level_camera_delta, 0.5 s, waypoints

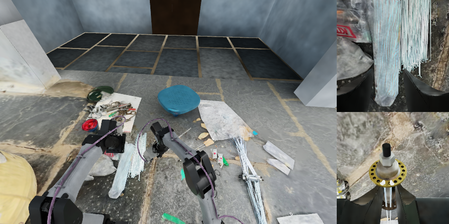R -32 782 439, -18 98 11, -67 -20 72, 17. L -277 694 387, 2 86 50, 100 0 -3, 44. Camera 876, 0 71 70, 100 0 0

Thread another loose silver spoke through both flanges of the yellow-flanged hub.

R488547507481497479483 L498509492497500501501
